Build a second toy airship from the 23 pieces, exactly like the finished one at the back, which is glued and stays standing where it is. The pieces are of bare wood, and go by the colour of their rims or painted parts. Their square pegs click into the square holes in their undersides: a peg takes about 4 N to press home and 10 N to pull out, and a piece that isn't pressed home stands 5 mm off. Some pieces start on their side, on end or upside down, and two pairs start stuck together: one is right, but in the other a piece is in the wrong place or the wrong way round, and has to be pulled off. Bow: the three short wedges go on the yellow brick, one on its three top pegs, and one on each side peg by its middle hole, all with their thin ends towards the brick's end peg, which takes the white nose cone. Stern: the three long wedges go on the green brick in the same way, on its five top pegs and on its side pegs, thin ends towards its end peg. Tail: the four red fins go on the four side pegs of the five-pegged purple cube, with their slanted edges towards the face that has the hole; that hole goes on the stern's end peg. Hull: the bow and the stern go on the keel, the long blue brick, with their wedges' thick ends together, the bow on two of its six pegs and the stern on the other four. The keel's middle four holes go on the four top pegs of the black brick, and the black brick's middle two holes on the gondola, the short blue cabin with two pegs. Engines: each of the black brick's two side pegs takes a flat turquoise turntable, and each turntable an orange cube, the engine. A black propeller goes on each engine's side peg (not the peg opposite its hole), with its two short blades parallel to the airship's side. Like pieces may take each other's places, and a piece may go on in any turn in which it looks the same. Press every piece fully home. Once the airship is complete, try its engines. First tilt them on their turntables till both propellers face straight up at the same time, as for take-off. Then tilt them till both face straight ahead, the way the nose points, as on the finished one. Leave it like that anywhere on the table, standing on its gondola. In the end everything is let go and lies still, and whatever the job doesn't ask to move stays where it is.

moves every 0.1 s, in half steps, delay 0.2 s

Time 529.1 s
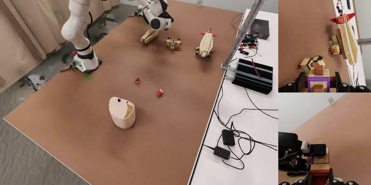C551 R551668580530544584569551449031e449563495 L559669582569547445524413457054e527546692

R497504500 L507502508
L505500506
R496500499 L504498505
R496500499 L504498505
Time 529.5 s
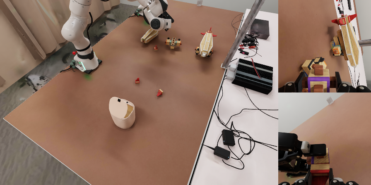C551 R552669580531545584568551448031e449564496 L560670583569547446525413457054e528547691

R496500499 L504498505
R496500499 L504498505
R496500499 L504498505
R496500499 L504498505
R494500498 L504498505
R494500498 L504498505
R494500498 L504498505
R494500498 L502498504
R499500502 L502498504
R502498504 L502498504
R502498504500500500514 L502498504
R502498504500500500513 L502498504
R500498503500498500513 L502498504
R502498504501498498507 L496500502
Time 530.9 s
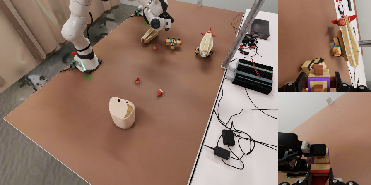C551 R552669581531545584568551447034e449564496 L561670583570547446525413457054e528547691

R503496502 L476500495502506501490
R507494500 L467498490502508501490
R507494500 L466498489502508501490
R507494500 L472498491502508501490
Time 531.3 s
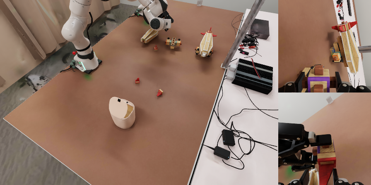C551 R552670581531545584568551447044e449564496 L564670585572547449526413458054e528547691

R506494502 L482498494
R506494502 L494496498
R506494502 L501496498
R504496501 L503494500
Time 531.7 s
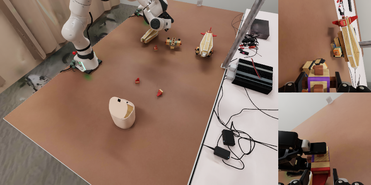C551 R552670581531545584568551447044e449564496 L560671584570547447525414457054e528547691

L503494500
R495494486 L503494500
R489486472 L504496501
R475472436499500502500 L504498501
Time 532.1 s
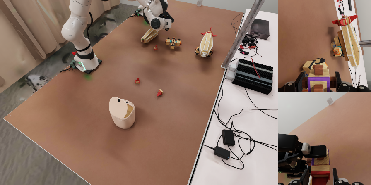C551 R553669581531544584569551448044e449564496 L560670583570547446525414456054e527547692

R461456406 L504502501
R433456362489502512479 L503502502
R414466328480506520479 L503504502
R394478315470510530481 L503502502
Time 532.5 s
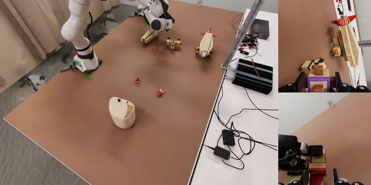C551 R553666574531543585569551449043e447562494 L560670583570547446525414456054e527546692

R384486315464514538500 L503502502
R379494322460518540500
R381500326460520540500
R382506327461520538500
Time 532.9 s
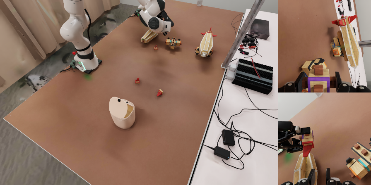C551 R544664547529557577561551439023e434553491 L560670583570547446525414456054e527546692

R384510325461522538500
R388514323462524537500
R391514326462526534500
R394516328462526531500
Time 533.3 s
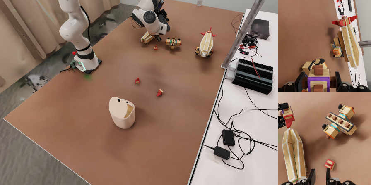C551 R531666520522576561547546425023e422546491 L560670584570548446525414456054e527546692

R394518331460526530500
R395520334458528529500
R396522335460528527500
R399526334456530525500
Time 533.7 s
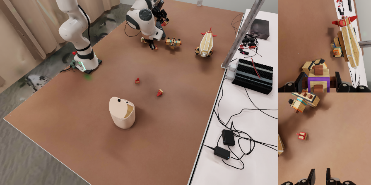C551 R519670493515589542532536412023e414544489 L561670584570548447525414456054e527546692

R403528332456532522500
R408538336453532520500
R410544340454530518500
R424560371463526512500
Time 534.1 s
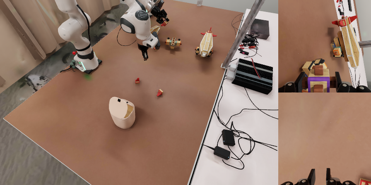C551 R505675466506598521516520403023e411543488 L561670584570548447525414456054e527546692

R441574398472520507500
R464576441483512502500
R483572472492508501500
R493556492494506501500
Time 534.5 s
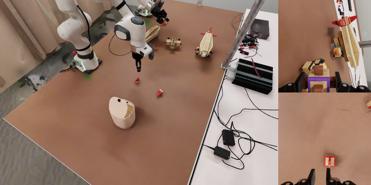C551 R495683446500600503505503400023e412544485 L561670584570548447525414456054e527546692

R498538496496506499500
R500520497494504498500
R500508497494504498500
R500502497494504498500
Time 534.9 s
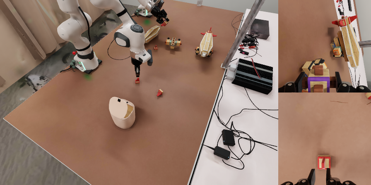C551 R493691444499600502504502400023e417545481 L560670584570548446525414456054e527546692

R498500499494504498500
R498500499494506498500
R498516499494506498500
R496532502
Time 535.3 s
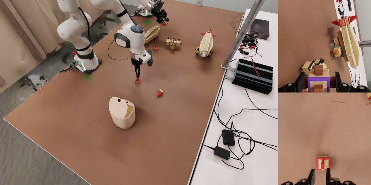C551 R493692444499600501504501400023e418546481 L561670583570547446525414456054e527546692

R495548504
R496558505
R498556503
R499552502
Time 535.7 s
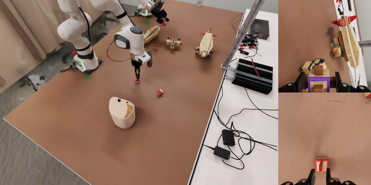C551 R493695443500600499502499400023e419547480 L561670583570547446525414456054e527546692

R499542502
R500532500
R501518498
R502508497
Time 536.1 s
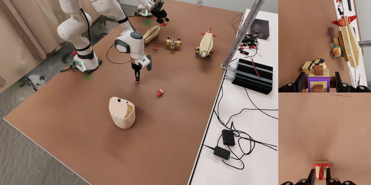C551 R493703444500600500502500400023e424549477 L561670583570547446525414456054e527546692

R502502497
R504500495
R502500497
R502500497
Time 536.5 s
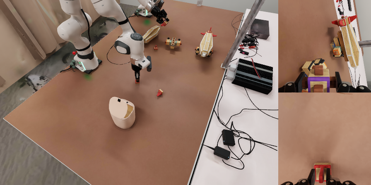C551 R493704444500600500502500400023e426550476 L561670583570547446525414456054e527546692

hold
hold
hold
hold
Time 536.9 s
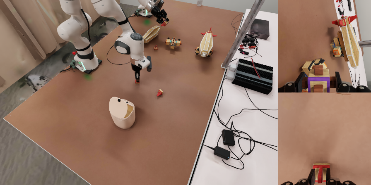C551 R493704444500600499501499400023e426550476 L561670583570547446525414456054e527546692

R502502501502500501477 L496498485494496505490
R502502501502500501477 L496496472490494510490
R500502500502500501478 L494494458478484526490
R499502502502500501494 L492494447468478539490
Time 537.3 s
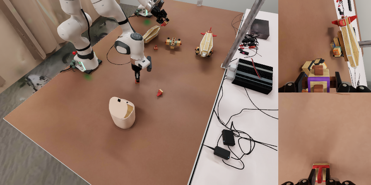C551 R493704443500600499501499400014e426550476 L560670583570547446526413457054e528546692

R499502502502500501494 L494496445459466554490
R499502502502500501494 L495502446452460564490
R499486502 L496506452452452571490
R499470502 L496510455453448572490
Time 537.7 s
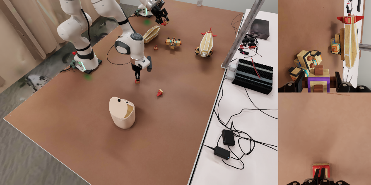C551 R493704443500600499501499400006e426550476 L559667577565551444546415475054e528546692

R504430505503498500494 L496512455455446574490
R506392509504496498494 L496514452455444574490
R528362539519476494494 L496516449456442575490
R547344568533456490494 L496520449459442574490
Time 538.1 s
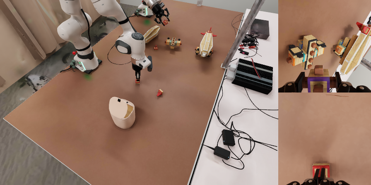C551 R494702443499600499501499400006e424549477 L558665572558559444575435510054e530547692

R568348593546438482494 L497522448462440577490
R579362602551428476494 L498524446464438575490
R588380606553424470494 L499524444465436576490
R594394608555424466494 L499524444468434576490
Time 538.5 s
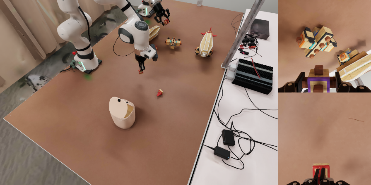C551 R502682451501599516522515404006e417545482 L557664568550566444586472543054e532547691

R600402613556426459494 L496524445471432576490
R608408616556428455494 L498524443472432574490
R612414617557432448494 L496524445475430574490
R615418616556434445494 L496524445475430574490
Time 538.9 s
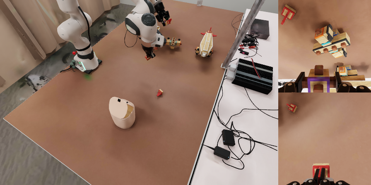C551 R515665468505590544559533426006e417545482 L556664563541573446570512570054e534548689

R615422616554440438494 L496524445478428573490
R614424615555444434494 L495522444480428573490
R610430620556450429494 L494522445483426572490
R606434622555454426494 L492522444483426572490
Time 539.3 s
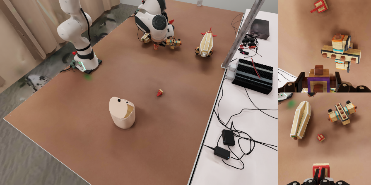C551 R530653487508572569587529459006e425549479 L555663557532579448533542585054e537550686

R588456616543466440494 L489524444486424572490
R573476610532478454494 L488524446489422572490
R550490587520488470494 L488524446493422572490
R535496566512494481494 L488524446497422570490
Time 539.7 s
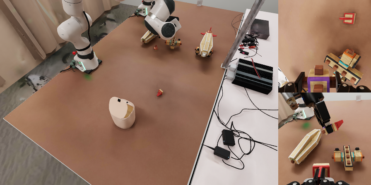C551 R544647507510551586599507485006e435555475 L555662552522584450484554583054e540552684

R526496542506500485494 L490524450500420570490
R522492527504502488494 L490524450503420570490
R518488513504504488494 L487524450506418569490
R515488506503504490494 L484524451510418570490
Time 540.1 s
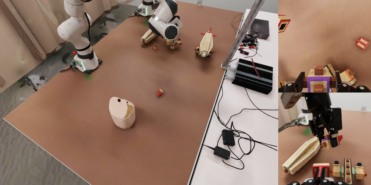C551 R547649517508545589600502490006e439558475 L554660547512587452438545564054e542554681

R515488504503504490494 L482520447512422567490
R513488502503504490494 L480518443512428564490
R513488502503504490494 L478514439512446551490
R513488502504504491494 L477514438511460538490
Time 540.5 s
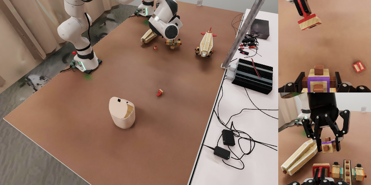C551 R548649518508545589600502490006e439558475 L554659541504589455408520533054e545556678

R509490502503502492494 L476518445510476527490
R503492500 L475522454509486522490
R500494497 L474526465508492516490
R498496496 L475528474509494514490
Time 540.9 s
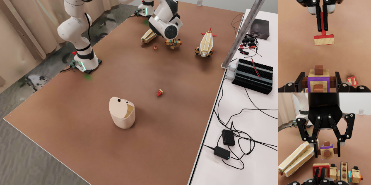C551 R550648519510544589599498489006e439558475 L554656535500590456401507515054e547559675

R497498498 L476530479508496513490
R496500499 L478530483508496513490
R496500502 L480532487509496512490
R496500502 L478532489509496512490
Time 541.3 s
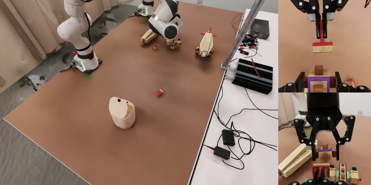C551 R550647518511544589599497489006e439558475 L554656532499590456401505514054e547561673

R496500502 L478532489509496512490
L478534489509496512490
L484528488507498510490
L491520488504498508490
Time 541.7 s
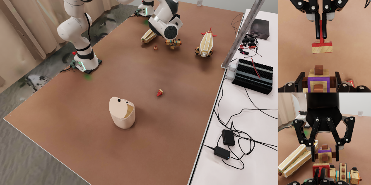C551 R550647519511543589599497489006e439558475 L553656532497590458401504514054e547561672

L500510493
L504502498
L505496504
L502492507
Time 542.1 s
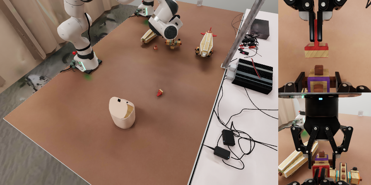C551 R550647519511543589599498489006e439558475 L551660530494591460401499512054e548564669

L501494506
L500494507
L500496507
L500496507
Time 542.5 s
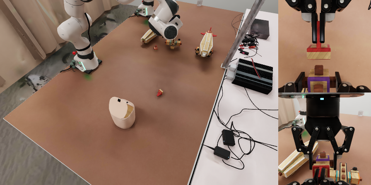C551 R550647519511543589599498489006e439558475 L551660530494591459401498512054e548564669

L501496508
L500498507
L500500507
L500502507
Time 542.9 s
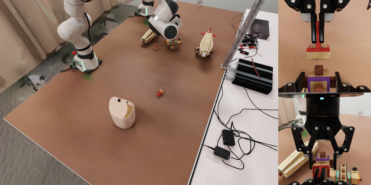C551 R550647519511543589599497489006e439558475 L551660530494591459401499513054e548564669

L500504507
L500504507
L501502506
hold
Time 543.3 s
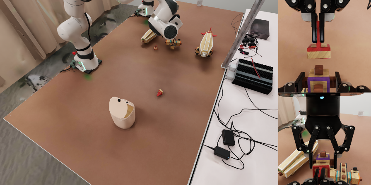C551 R549647519511544589599497489006e439558475 L551659530494591460401499513054e548564669

hold
hold
hold
hold
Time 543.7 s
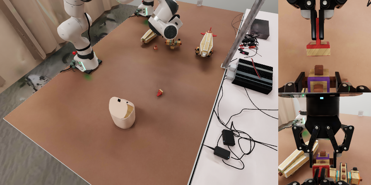C551 R549647519511544589599497489006e439558475 L551660531494592460401499513054e548564670

hold
R502502504501502498494
R503502510501502496494
R502506514
R501508516
R501506516
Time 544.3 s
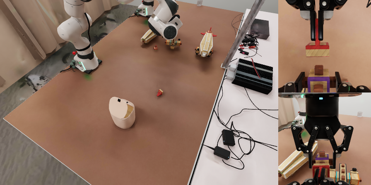C551 R550647519512543590599497488006e439558475 L551660531494591460401499513054e548563670

R502506517
R504504515
R504506515
R504506515
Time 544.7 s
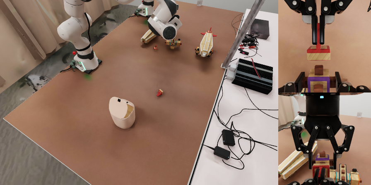C551 R550648520513542590599497488006e439558475 L551660531494591460401499513054e548563670

R502506514
R503506512
R503504512
R503504512
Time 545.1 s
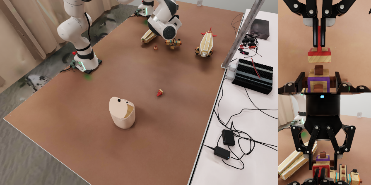C551 R550648521513542590599496488006e439558475 L551660531494591460401499512054e548563670

R505504514
R503504512
R501504508
R502502504
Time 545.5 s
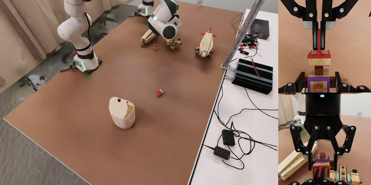C551 R550648522513543590599496488006e439558476 L551660531494591460401499512054e548563670

R502502504
R502502504
R502502504
R502504504
R502504504
R501504506
R501504506
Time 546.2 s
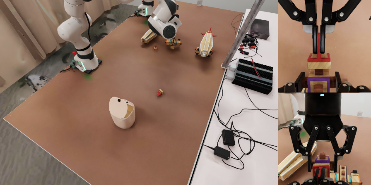C551 R550649523513543589599496488006e439558476 L551660531494591460401499512054e548563670

R502504507
R501504508
R502504507
R502504504
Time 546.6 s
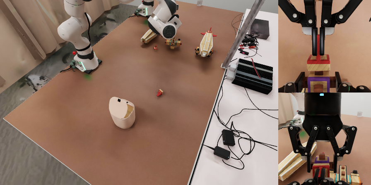C551 R550649524513543589599495488006e439558476 L551660531494591460401499513054e548563670

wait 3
R502508511
R502512521
R503518530503498502494
R501524538506496502494
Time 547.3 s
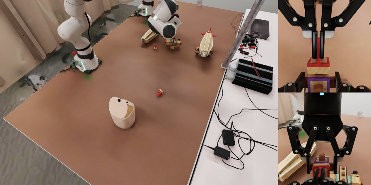C551 R550649525513543589599495488006e439558477 L551660531494591460401499513054e548563670

R499526544509496502494 L499496494
R500528550512494501494 L499494492
R500530553512494501494 L500492490
R500532560513494502494 L500486487
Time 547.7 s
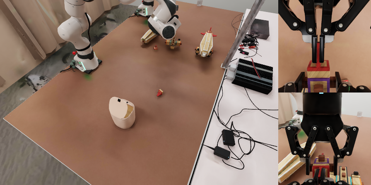C551 R550651527513542590599496487006e440558477 L551661532494592461401499513054e548563670

R499526554510494503494 L500482483
R499522552509494502494 L500476477494500498490
R498516546506494502494 L499472474491500498490
R499512544506494502494 L499468472491500498490
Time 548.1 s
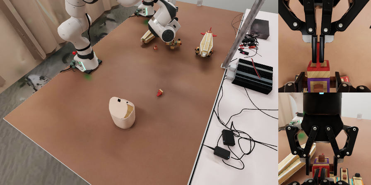C551 R551654529514539591599496487006e442560476 L551663534494593463401498513054e548563670

R498498523499494502494 L500468470491500498490
R499484502494496501494 L499468472491500498490
R499472482489496502494 L499468472491500498490
R498462463486498502494 L499470472491498498490
R494464461485498504494 L496476479
R494470461486498505494 L494488488
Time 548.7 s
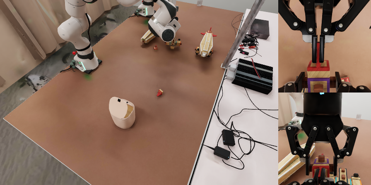C551 R551652528515540590599494487006e441559476 L552662533494592461401499513054e548563670

R492484471490496507494 L493502500
R491496478492496507494 L491514508
R493508492497496508494 L493520512506500499490
R496516505501496506494 L495520514506498499490
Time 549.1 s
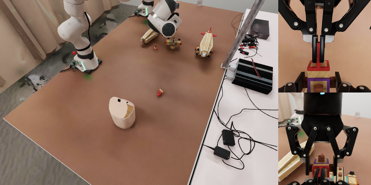C551 R551647524515544588599493487006e438556478 L552657529494590457401500513054e548563670

R498514503501498506494 L498518513506498499490
R500512503501498506494 L500514513
R503506502 L504510511
R507504500 L508506509
